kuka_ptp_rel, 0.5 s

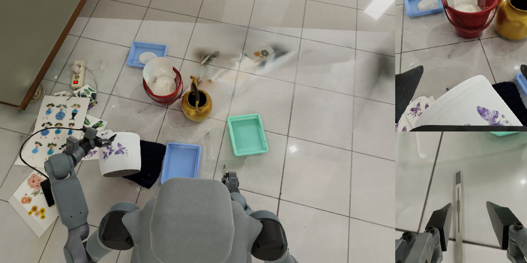R joints -93 63 4 108 37 -25 33, 282 -180 84, 56 0 -83, 2 -100 1, 41. L joints 86 -56 -73 -106 -11 37 61, 420 453 379, 75 -31 -58, -38 -92 0, 101. Camera 27 -6 1500, 34 1 -94, 6 -100 1

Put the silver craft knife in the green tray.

R: PTP_REL {A1 -3.51, A2 0.33, A3 -2.33, A4 0.49, A5 -1.65, A6 3.97, A7 2.09}
R: GRIP(60.3)
